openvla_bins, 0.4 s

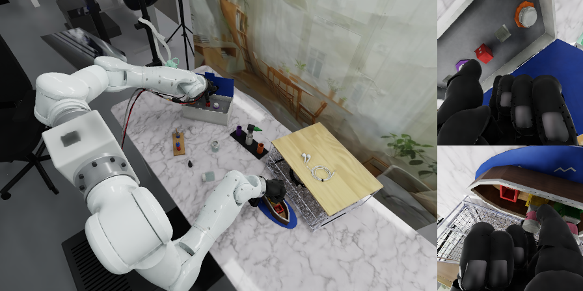R 229 201 974, 10 31 94, -99 6 9, 17, tips 6 -128 191, 19 -145 184, 11 -119 114, 15 -111 103, 21 -115 96. L -56 -254 1242, 0 60 80, 25 -77 58, 33, tips -31 135 201, -23 167 201, -11 118 119, -7 114 105, 2 117 92. Camera 964, 0 -60 -80

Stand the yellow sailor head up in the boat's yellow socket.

129 126 126 128 130 127 0 128 128 128 128 128 128 128 128 128 128 128 128 128 128 128 127 136 137 128 128 128 100 128 128 128 128 128 128 128 128 128 128 128 128 128 128 128
